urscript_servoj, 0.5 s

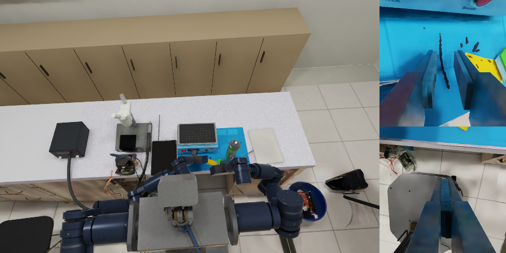R joints 140 -79 29 127 53 -116 -93, 281 -212 110, 15 19 -97, 9 -98 -18, 0. L joints -104 -123 155 -70 10 73 -63, 409 -121 34, 35 -45 -82, -19 -89 41, 16. Camera -101 -34 1313, 51 -2 -86, -7 -100 -2
servoj([2.4363, -1.3814, 0.5102, 2.2164, 0.9253, -2.0238, -1.6313]) # right
rq_move(255) # right
servoj([-1.8213, -2.1545, 2.7072, -1.2229, 0.1806, 1.2692, -1.1068]) # left
rq_move(211) # left

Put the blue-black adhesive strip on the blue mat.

servoj([2.4511, -1.3679, 0.4950, 2.2194, 0.9386, -2.0045, -1.6180]) # right
servoj([-1.8128, -2.1395, 2.7203, -1.3133, 0.1764, 1.3447, -1.1005]) # left
